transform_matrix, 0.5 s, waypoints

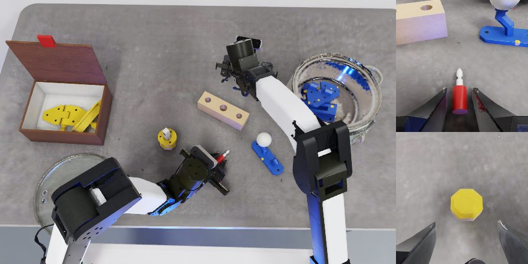R 574 -139 86, 69 -13 -71, -20 -98 0, 62. L 311 -63 11, 63 -59 -51, -69 -72 -3, 26. Camera 2 1 882, 41 0 -91, 1 -100 1
right matrix: 0.699 -0.195 0.688 0.574 -0.142 -0.981 -0.134 -0.139 0.701 -0.004 -0.713 0.086; gripper: 0.062
left matrix: 0.350 -0.694 0.629 0.311 -0.369 -0.719 -0.588 -0.063 0.861 -0.026 -0.508 0.011; gripper: 0.026

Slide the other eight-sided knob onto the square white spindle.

right matrix: 0.694 -0.195 0.694 0.617 -0.135 -0.981 -0.140 -0.148 0.708 0.004 -0.707 0.046; gripper: 0.063
left matrix: 0.349 -0.695 0.628 0.311 -0.369 -0.718 -0.590 -0.063 0.862 -0.026 -0.507 0.011
